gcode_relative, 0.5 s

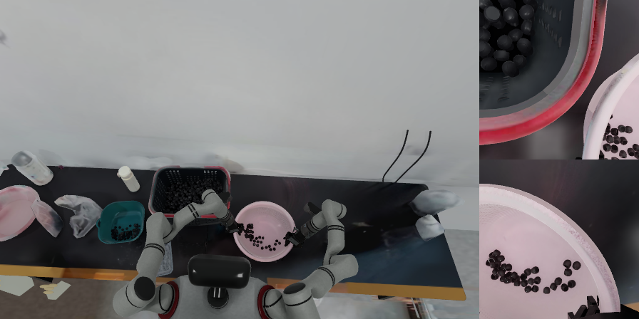R 286 -281 120, -18 44 -88, -46 -83 -31, 6. L 330 -49 122, -8 -33 -94, 13 -94 32, 6. Camera -106 -46 1434, 54 0 -84, 4 -100 2

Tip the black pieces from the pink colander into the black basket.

T1 G91 G1 X5.1 Y3.8 Z29.4 A-0.2 B0.2 C0.9 S0.0
T2 G91 G1 X2.7 Y4.2 Z29.2 A0.0 B0.0 C0.3 S0.0
